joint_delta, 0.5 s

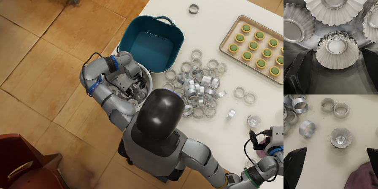R joints 5 -54 -49 -2 11 47 86, 220 -343 119, 67 41 -62, 47 -88 -7, 82. L joints -63 87 -57 -17 39 -71 -51, 206 191 37, 10 -5 -99, 35 94 -1, 64. Camera -187 -41 1183, 29 15 -94, 47 -88 0

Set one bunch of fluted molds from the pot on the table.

L528489506496543517524499
